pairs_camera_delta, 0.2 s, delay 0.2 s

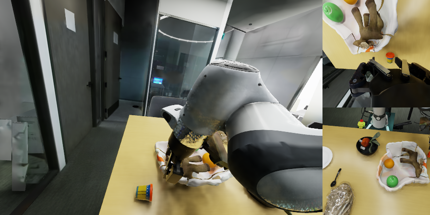R 21 194 377, -28 77 58, -12 57 -81, 72. Camera 441, 16 -93 -33

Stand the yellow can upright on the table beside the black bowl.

position x=-41 y=+60 z=-9 rotation rx=-4.3 ry=-11.4 rz=+2.5 grip=+1
